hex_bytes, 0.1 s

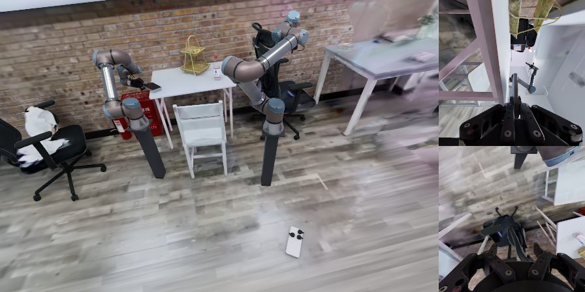R 451 579 1610, 8 87 49, -99 1 14, 88. L -757 878 1848, 90 0 -43, 0 -100 0, 12. Camera 1671, -5 68 73, 100 7 0

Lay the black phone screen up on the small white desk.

8008008008008008000007FC7C17FC800800800FFF
